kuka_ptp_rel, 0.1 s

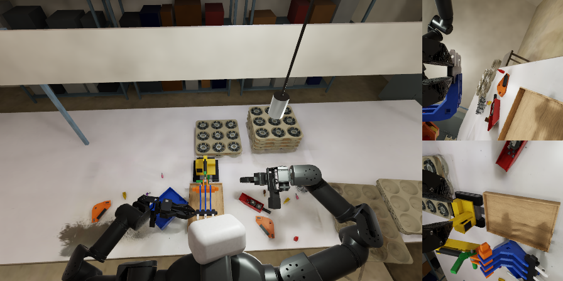R joints -84 -74 68 -112 25 -50 47, 452 -176 318, 39 49 -78, -19 87 46, 30. L joints -13 61 -22 -114 -122 -29 61, 331 90 224, -12 -96 -24, 92 -2 -39, 16. Camera -57 16 1258, 64 -3 -77, -5 -100 0

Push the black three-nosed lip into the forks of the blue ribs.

R: GRIP(30.8)
L: PTP_REL {A1 -0.45, A2 -0.41, A3 -0.30, A4 0.47, A5 -0.36, A6 -0.12, A7 0.20}
L: GRIP(0.0)
